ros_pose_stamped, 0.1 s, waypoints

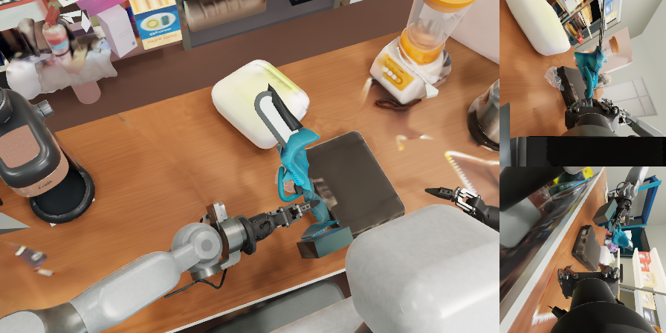R 233 -362 90, 71 54 -45, 36 27 89, 89. L 317 -99 139, 11 -94 -31, -31 -33 89, 21. Camera 14 179 1172, 39 -16 -91, -39 -92 0
right_pose: {position: {x: 0.2329, y: -0.3622, z: 0.0900}, orientation: {x: 0.381, y: 0.762, z: 0.469, w: 0.232}}
right_gripper: {position: 0.0890}
left_pose: {position: {x: 0.3174, y: -0.0995, z: 0.1388}, orientation: {x: 0.804, y: -0.096, z: 0.135, w: 0.571}}
left_gripper: {position: 0.0212}

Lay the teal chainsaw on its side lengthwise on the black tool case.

right_pose: {position: {x: 0.2330, y: -0.3616, z: 0.0904}, orientation: {x: 0.381, y: 0.763, z: 0.467, w: 0.233}}
right_gripper: {position: 0.0891}
left_pose: {position: {x: 0.3224, y: -0.1060, z: 0.1385}, orientation: {x: 0.800, y: -0.092, z: 0.127, w: 0.579}}
left_gripper: {position: 0.0000}
